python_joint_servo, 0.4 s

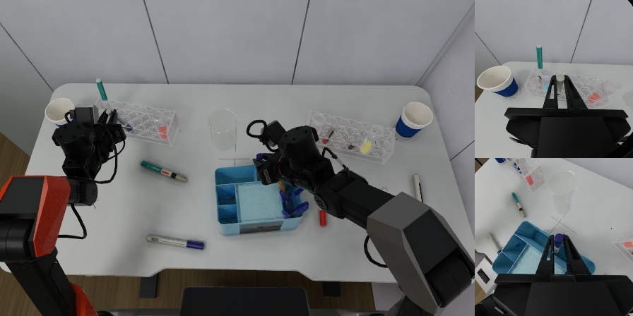R joints 34 110 -66 -3 8 3, 364 -49 134, 55 55 -63, 63 -76 -12, 15. L joints 1 116 -45 -57 -2 -3, 492 328 131, 98 -2 -20, -1 -100 4, 13. Camera 5 -5 853, 45 1 -89, 1 -100 -1
right.servo_j([0.590, 1.925, -1.155, -0.049, 0.143, 0.060])
right.gripper.move(0.015)
left.servo_j([0.009, 2.020, -0.781, -1.000, -0.040, -0.046])
left.gripper.move(0.013)

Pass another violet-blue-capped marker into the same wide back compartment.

right.servo_j([0.591, 1.925, -1.150, -0.055, 0.143, 0.060])
right.gripper.move(0.026)
left.servo_j([0.006, 1.947, -0.860, -0.845, -0.038, -0.046])
left.gripper.move(0.000)
